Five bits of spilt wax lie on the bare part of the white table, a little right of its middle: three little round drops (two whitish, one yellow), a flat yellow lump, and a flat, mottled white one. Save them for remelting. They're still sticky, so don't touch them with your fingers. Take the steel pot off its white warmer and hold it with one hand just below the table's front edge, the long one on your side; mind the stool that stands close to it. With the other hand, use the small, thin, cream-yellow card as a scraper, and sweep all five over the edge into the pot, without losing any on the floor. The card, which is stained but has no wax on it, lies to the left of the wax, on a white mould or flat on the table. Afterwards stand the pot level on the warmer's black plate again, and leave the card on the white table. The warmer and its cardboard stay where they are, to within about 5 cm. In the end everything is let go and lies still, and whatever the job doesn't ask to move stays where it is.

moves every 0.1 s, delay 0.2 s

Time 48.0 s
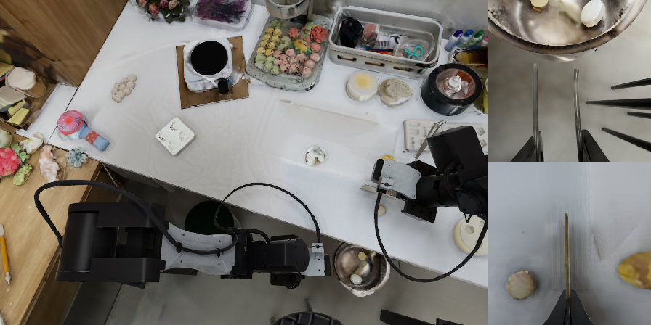C569 R556678294462590520530492595001 L515702260558582499499499400027

R488496461497501501500
R489496463497502501500
R491496465498503501500
R492496467498504500500
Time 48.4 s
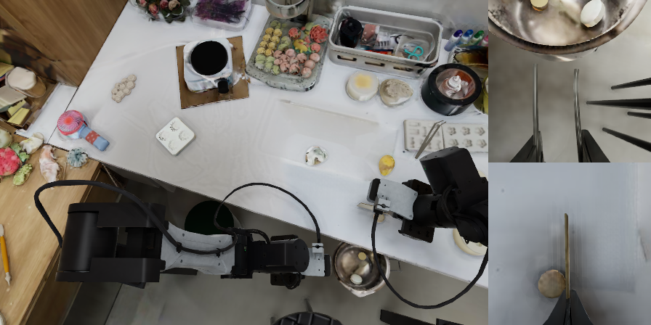C569 R553678283460590517528494596001 L515702260558582499499499400027

R492496468499504500500
R492496469499505500500
R493496471500505500500
R493496472500505500500
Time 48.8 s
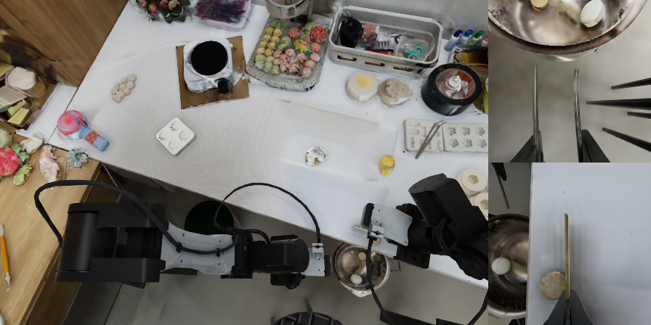C569 R549678272460590516527495596001 L515702260558582499499499400027

R496484482500505500500
R499473492500506500500
R506470515501508501500
R509470533502509502500
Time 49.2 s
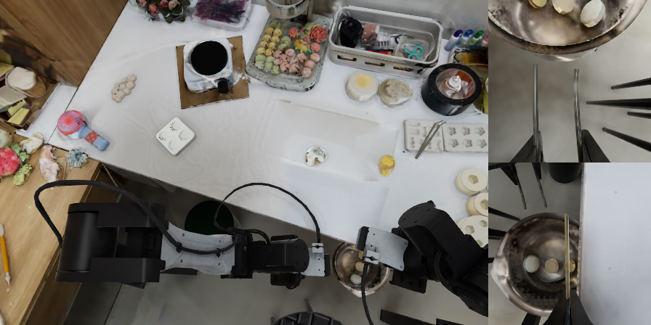C569 R547678263460591514526496597001 L515702260558582499499499400027

R511477537502508502500
R512485537501506501500 L494499503
R511489537501504501500 L488499505
R510489540502504502500 L483500506
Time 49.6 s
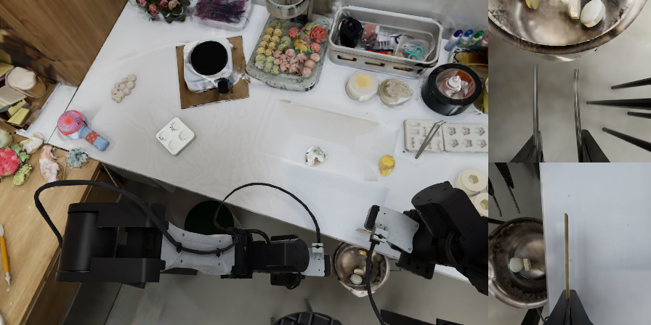C569 R550671271463591519536496593001 L515702260558582499499499400027

R510488544503504502500 L476498509500500499490
R510487545503504503500 L476492513500500496490
R509487546504504503500 L478485513500500494490
R510488546504504503500 L485482511500501492490
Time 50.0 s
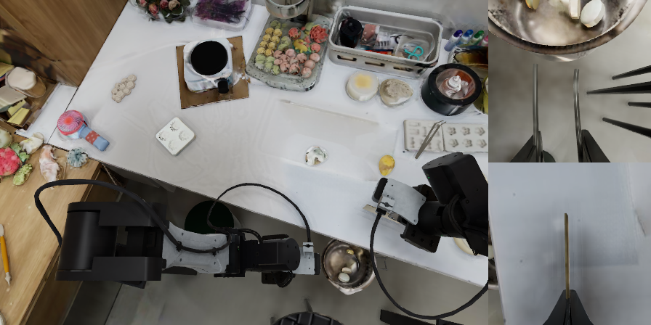C569 R555672282465592519543497590001 L507706261554584499500499400027

R510488546504504502500 L489482509500502492490
R510488547504504502500 L491485507500502493490
R511487548504505502500 L495487504500502494490
R512487547503505502500 L499488502500502495490
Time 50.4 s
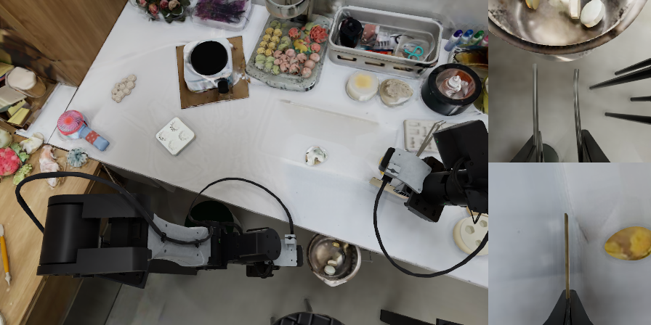C569 R559672296467592522549497587001 L500705265555584500501499400027

R513488544503505502500 L502488500500502495490
R512491541502505502500 L502488501500502495490
R510493535502505502500 L502488501500501496490
R508494530502504502500 L501489501500501496490
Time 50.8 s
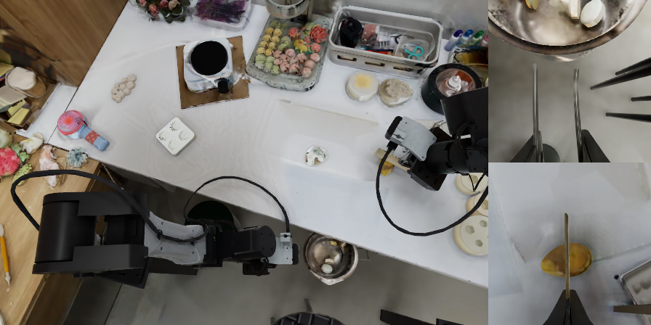C569 R563672310468591526555496584001 L499704265556583500501500400027

R504499519502503502500 L502490501500501497490
R501502511502502502500 L501495500
R498503507502501502500
R498501506503501502500
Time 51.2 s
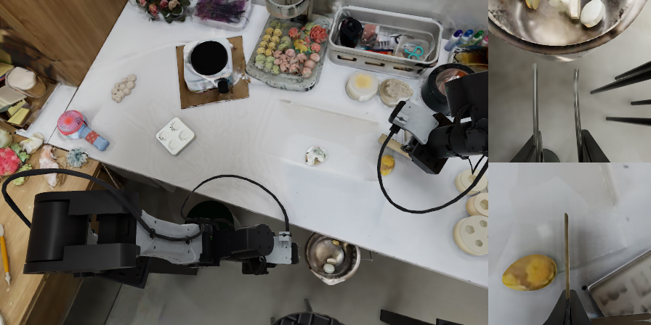C569 R565674317469591526558496582001 L499701266559581500500500400027

R498502504
R498503502
R497504502
R497505501
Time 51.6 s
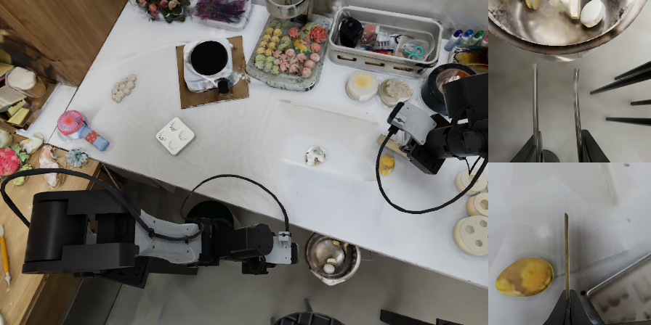C569 R565675318469591527558495581001 L499701266559581499499500400027

R497505502
R497503502
R497501502
R498501501
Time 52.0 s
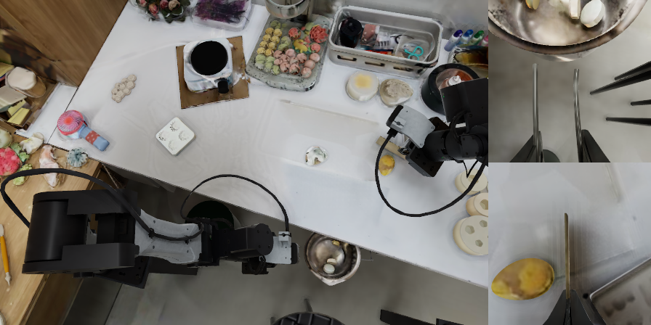C569 R565678318469591528558495581001 L499701266559581499499500400027

hold
hold
hold
hold
hold
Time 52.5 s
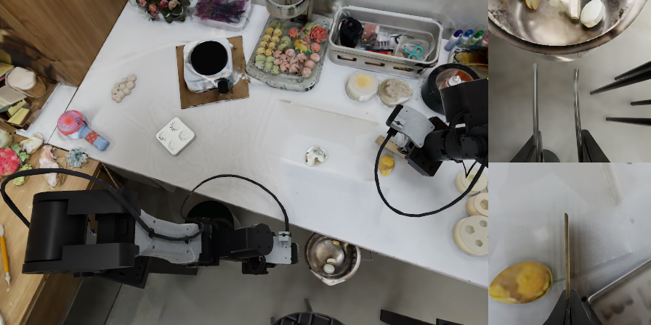C569 R565678318468590529558494581001 L499701266559581499499500400027

hold
hold
hold
R493499493
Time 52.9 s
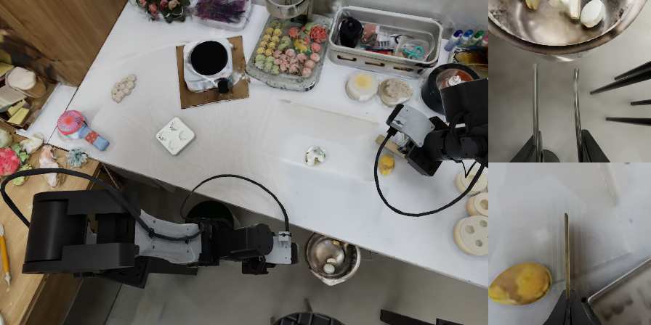C569 R565678318468590529559495580001 L499701266559581499499500400027

R488497486
R482497477
R479497470
R480497467
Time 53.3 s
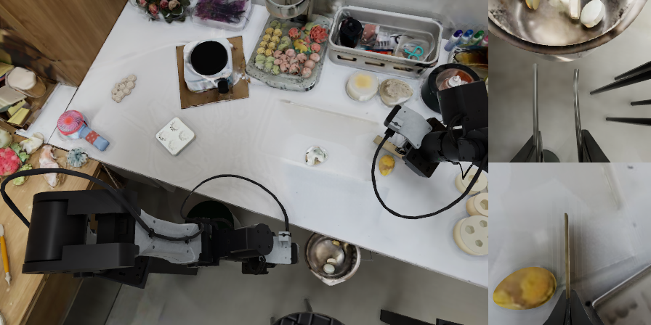C569 R563678317468590531559494580001 L499701266559581499499500400027

R482497468
R484497468497502499500
R484497469498502499500
R485497469498502499500
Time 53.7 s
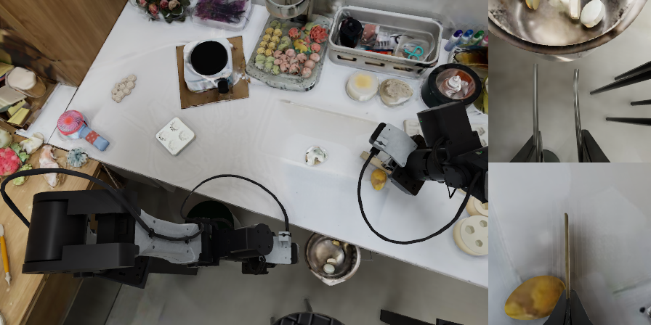C569 R556678309467589530557494582001 L499701266559581499499500400027

R485497468498502499500
R485497469498503499500
R485496470499503499500
R485496470499503499500
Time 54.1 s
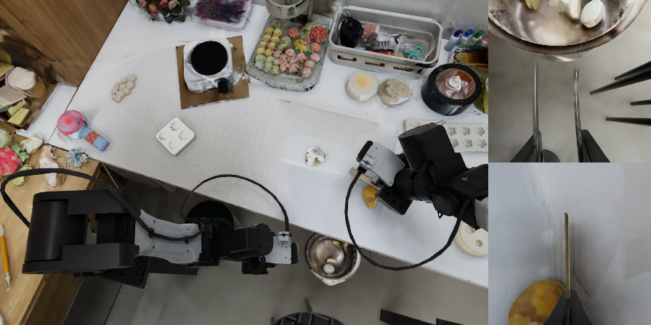C569 R548678299466590529557495582001 L499701266559581499499500400027

R485496471499503499500
R485496472499503499500
R486496472499504499500
R486496472499504499500
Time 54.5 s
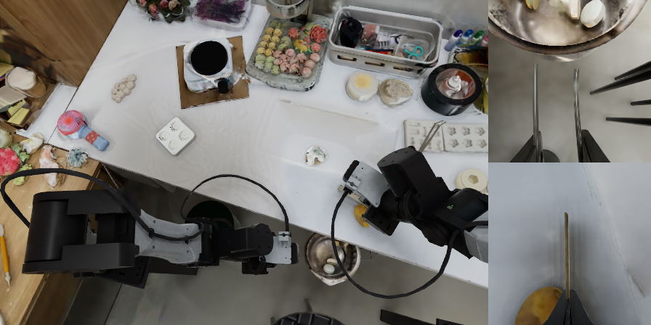C569 R541678289466590528556495583001 L499701266559581499499500400027

R486496473500504499500
R486496473500504499500
R487496473500504499500
R487496473499503500500
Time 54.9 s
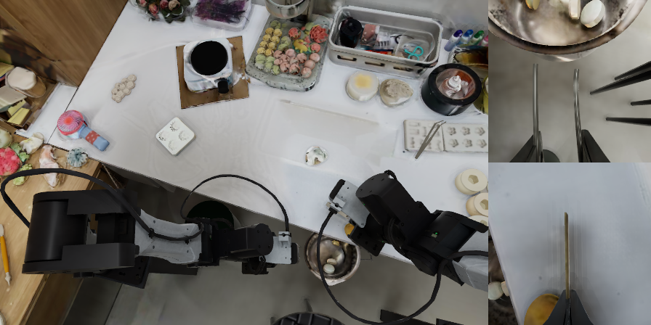C569 R534678280467590529556495582001 L499701266559581499499500400027

R487496474499503500500
R493485482499504499500
R498473490499504499500
R503469512500501499500
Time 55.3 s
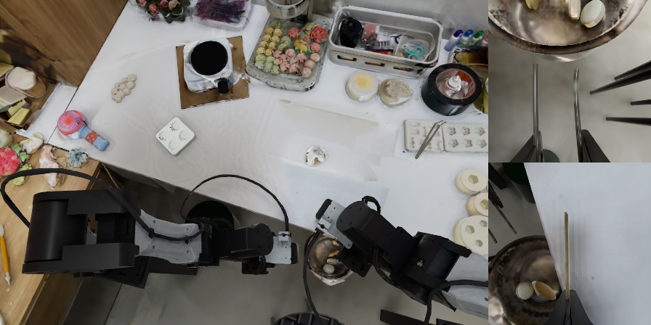C569 R529678272467590529556494583001 L499701266559581499499500400027

R501466532501498501500
R499469538503497502500
R500479543503494501500 L492500504
R500488541502491500500 L483500507
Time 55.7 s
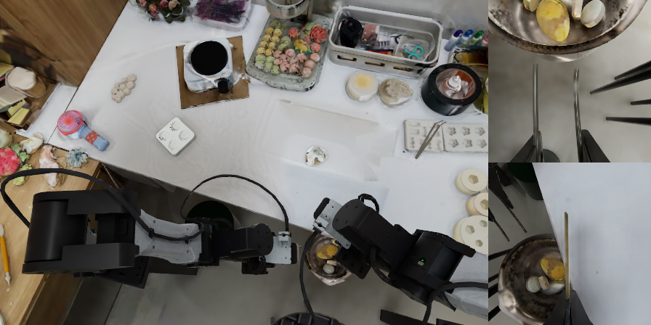C569 R528673273468591527558496582001 L499701266559581499499500400027

R500490545502490500500 L475500509
R498487548503489501500 L470496512
R496485549504488501500 L472491513500501495490
R497485548504488501500 L473489513500502494490
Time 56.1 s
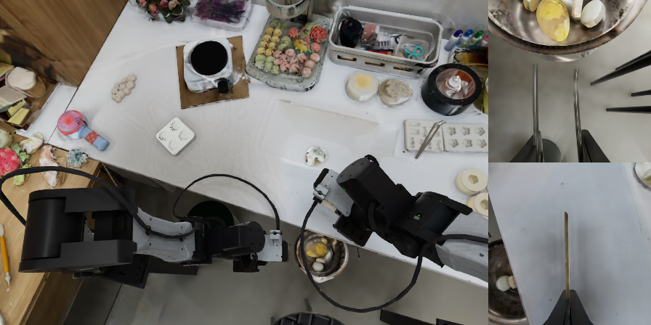C569 R528672284468592525555497583001 L494704267556583500500499400027

R498486548503488501500 L476490511500502494490
R500487548503488501500 L479491509500503494490
R500487546503488501500 L482491506500503494490
R501487545502488501500 L490492503500503495490
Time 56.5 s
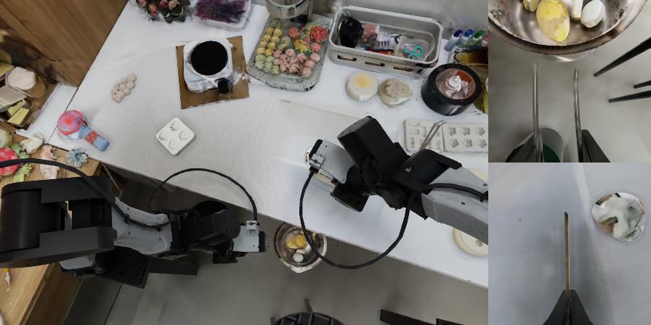C569 R527672299466591523549497587001 L482703271555583501502499400027

R501488545502489501500 L498492500500503495490
R501488545502489501500 L504493499500503495490
R503491540502489500500 L504494499500503496490
R503493534501490500500 L502495499500502497490
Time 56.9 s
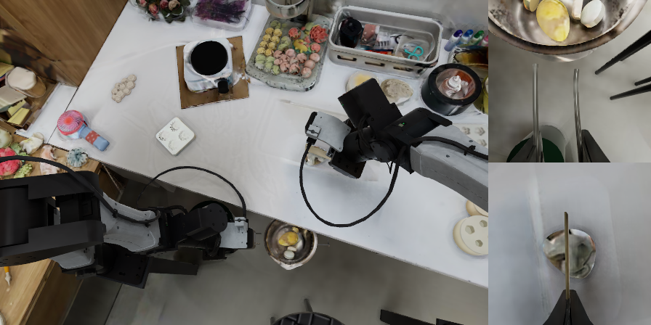C569 R526671316463591520541496591001 L476702273557582500501500400027

R504494525501491500500 L502496499500502497490
R503499514500493500500 L501496500
R503502505500495500500 L501497500
R502503502501497500500 L501498500
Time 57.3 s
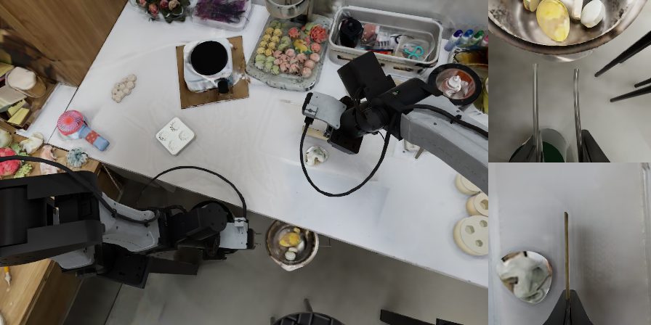C569 R525673326461590518534496594001 L477702273558581500500500400027

R502499503
R502500502
R502501502
R501502502502498501500
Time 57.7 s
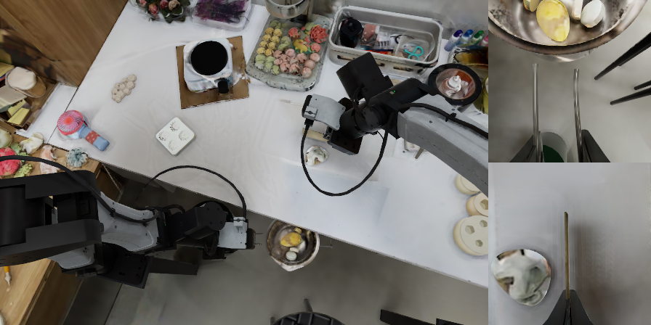C569 R525675326462591516532497595001 L477701273560580499499500400027

R501502503503498501500
R500501504503499501500
R501501504
R502500502
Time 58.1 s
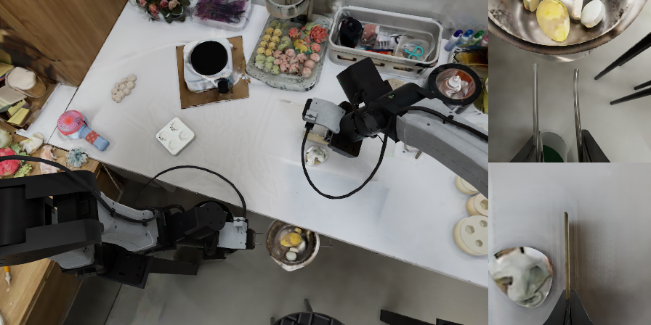C569 R525678326461591516532497595001 L477701273560580499499500400027

R503499501
R503499501
R504499501
R504499501
R503499501
R503499500
R503500500
